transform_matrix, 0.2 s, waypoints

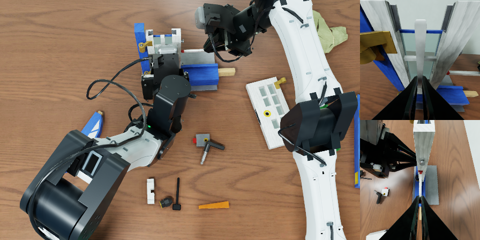R 479 -30 164, -4 66 -75, 100 5 -1, 4. L 459 73 137, 95 6 -30, 6 -100 0, 8. Camera 34 36 901, 34 0 -94, 0 -100 0
right matrix: -0.032 0.999 -0.041 0.479 0.749 0.051 0.660 -0.030 0.662 -0.009 -0.750 0.164; gripper: 0.004
left matrix: 0.296 0.064 0.953 0.459 0.019 -0.998 0.061 0.073 0.955 0.000 -0.296 0.137; gripper: 0.008

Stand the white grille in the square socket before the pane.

right matrix: -0.034 0.999 -0.038 0.479 0.748 0.051 0.662 -0.030 0.663 -0.006 -0.749 0.166; gripper: 0.000
left matrix: 0.295 0.065 0.953 0.459 0.020 -0.998 0.062 0.073 0.955 0.001 -0.296 0.137; gripper: 0.000
